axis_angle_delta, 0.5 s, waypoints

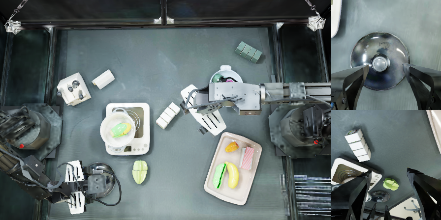R 3 -86 174, -8 12 -99, -81 -58 -1, 53. L -181 235 55, 3 -36 -93, -99 -14 2, 53. Camera -155 -1 994, 23 0 -97, -1 -100 0

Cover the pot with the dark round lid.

right position: 0.0 0.0 0.0; rotation: 0.13 0.27 -0.95 0.6; gripper: 5.3
left position: 1.0 -0.4 -2.5; rotation: 0.55 -0.59 0.59 1.5; gripper: 5.2
